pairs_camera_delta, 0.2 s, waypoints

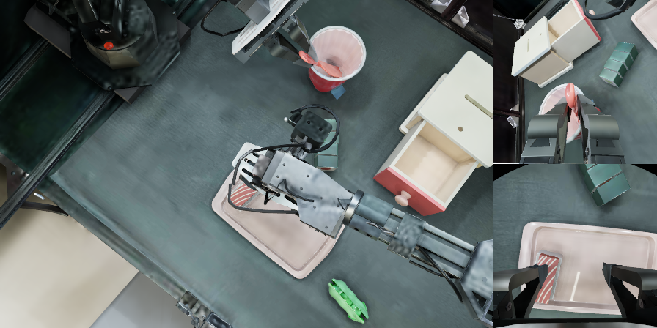R 54 41 806, 7 12 99, 83 54 -13, 64. L 104 -172 764, 74 49 46, -67 58 46, 5. Camera 865, 1 -20 -98

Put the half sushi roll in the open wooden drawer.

R: position x=+56 y=-2 z=-3 rotation rx=+4.5 ry=+0.0 rz=-4.2 grip=+1 | L: position x=-4 y=-7 z=-14 rotation rx=+0.7 ry=-2.2 rz=+0.2 grip=-5
